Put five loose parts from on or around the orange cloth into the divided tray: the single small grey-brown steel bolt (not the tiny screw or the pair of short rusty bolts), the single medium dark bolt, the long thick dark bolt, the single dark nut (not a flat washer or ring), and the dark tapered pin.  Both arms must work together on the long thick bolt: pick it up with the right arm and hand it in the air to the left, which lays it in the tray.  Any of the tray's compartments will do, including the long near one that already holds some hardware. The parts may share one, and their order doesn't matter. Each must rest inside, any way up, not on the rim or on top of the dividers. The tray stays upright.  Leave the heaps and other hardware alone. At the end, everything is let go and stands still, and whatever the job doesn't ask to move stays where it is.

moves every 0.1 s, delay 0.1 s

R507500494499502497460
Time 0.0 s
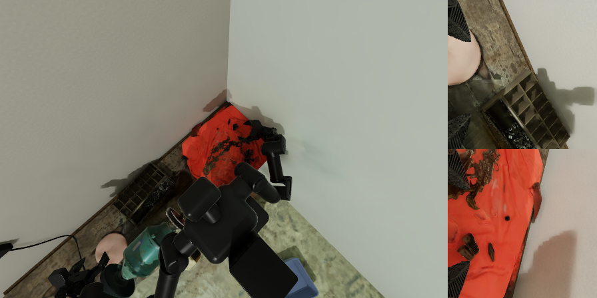C575 R527783358428560534542499591095e580760254 L346749184484581556596500527095e425732127

R514500488497504494460
R526501480493508487460
R534501473490512481460e531469494
R533508473488512479475e535466504
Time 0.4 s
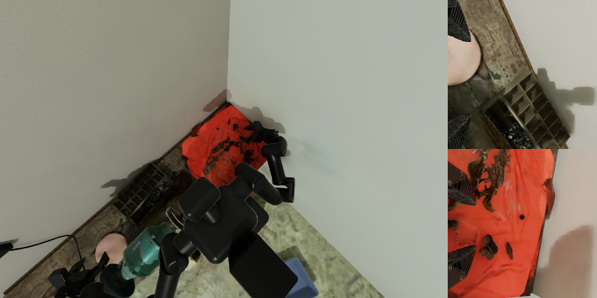C575 R535784352439571536551501586054e584756252 L346749184484581556596500527095e425732127

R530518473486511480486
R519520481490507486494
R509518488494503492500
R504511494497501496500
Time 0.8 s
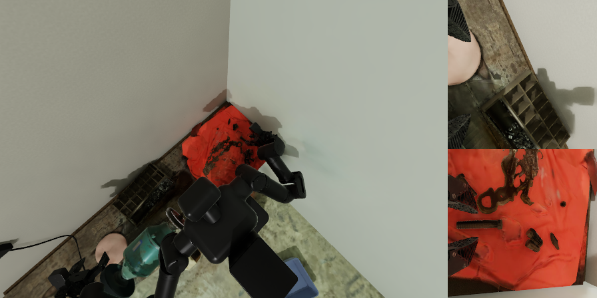C575 R546790343463588530564500577036e594747255 L346749184484581556596500527095e425732127

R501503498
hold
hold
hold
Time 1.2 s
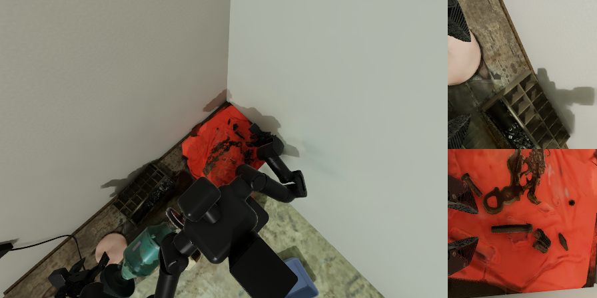C575 R546792342465589529564500577035e595746256 L346749184484581556596500527095e425732127

hold
R490507510
R482514519500498500500
R473520527500497501500
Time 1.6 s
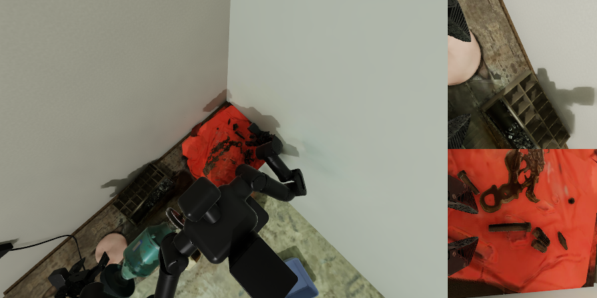C575 R544794345466589529564499577035e594747259 L346749184484581556596500527095e425732127

R470522531500497501500
R478521520
R490519508
R497513501
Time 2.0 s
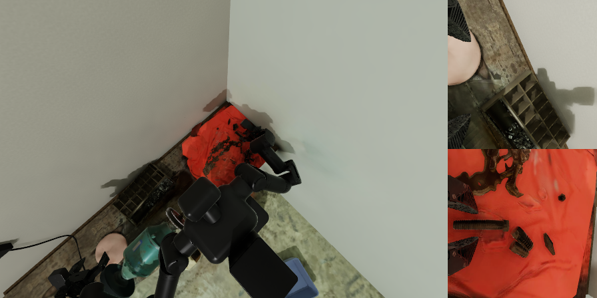C575 R536802354464589528561499579035e591752270 L346749184484581556596500527095e425732127

R499506499
hold
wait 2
R500503500
R500504500
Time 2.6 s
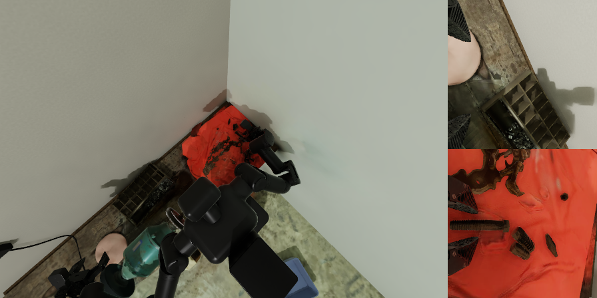C575 R535804354464589528561500579035e590753270 L346749184484581556596500527095e425732127

R500503499
R500503500
R500504500
R500504499
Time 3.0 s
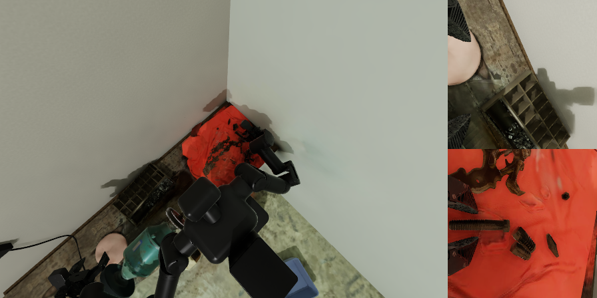C575 R535805354464589528561500579035e590753269 L346749184484581556596500527095e425732127

R500500500
hold
hold
hold
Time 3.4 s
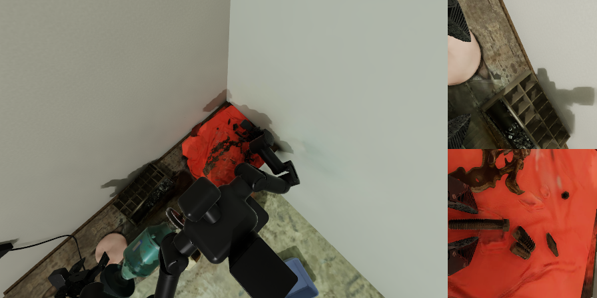C575 R535805354464589528561500579035e590753269 L346749184484581556596500527095e425732127

hold
R499498500501499500486
R499497500501499500486
R500497499500500500468
